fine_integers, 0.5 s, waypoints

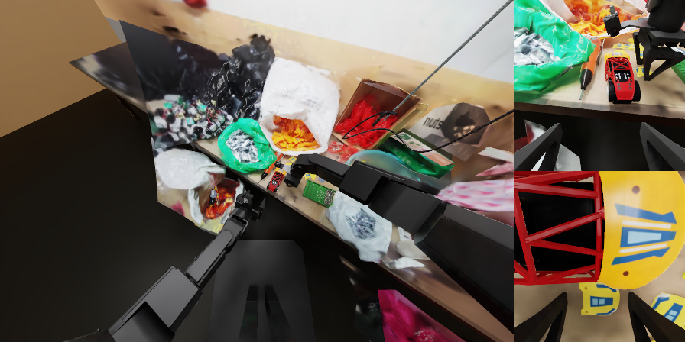R 543 -151 14, 3 6 -100, 88 -47 0, 57. L 436 28 72, 82 -45 -34, -48 -88 0, 74. Base. Camera 216 23 681, 50 0 -87, 0 -100 0
54296,-15087,1417,-26597,-15974,-911,5727,43630,2764,7174,22820,-5843,16081,7416,0,0,0

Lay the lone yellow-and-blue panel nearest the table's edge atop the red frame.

54296,-15087,1217,-26548,-15976,-808,5211,43677,2653,7198,22867,-6041,16068,7430,0,0,0
